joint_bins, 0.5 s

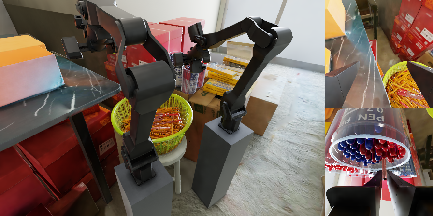R joints -5 75 47 -13 9 -173, 374 -261 162, 73 -22 -65, 29 96 0, 5. L joints -1 69 73 -44 -1 0, 350 195 294, 76 0 -65, -1 -100 -2, 86. Camera -289 312 499, 68 -43 -59, -53 -85 0

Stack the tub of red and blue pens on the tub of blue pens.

126 124 144 106 130 129 255 128 128 128 128 128 128 255
